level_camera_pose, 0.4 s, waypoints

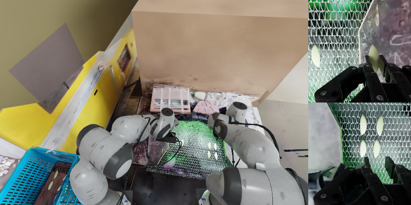R 416 961 429, -1 100 -8, -98 0 18, 32. L 55 1037 471, 0 100 -2, -98 0 18, 19. Camera 1129, -2 79 62, 100 3 0
R604740357499600492402500518032 L514759368500600498402500518019

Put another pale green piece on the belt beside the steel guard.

R604740357498600492402500518031 L526764369500600499402500518000
